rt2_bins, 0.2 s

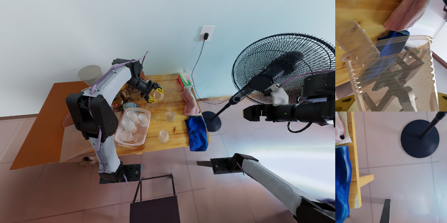R 209 -344 276, 45 0 -89, 0 -100 1, 94. L 383 90 187, -16 -75 -64, 44 -63 64, 54. Camera 46 73 638, 46 -6 -89, -6 -100 3

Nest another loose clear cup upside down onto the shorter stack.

0 128 128 128 128 128 128 0 111 104 126 137 176 140 122
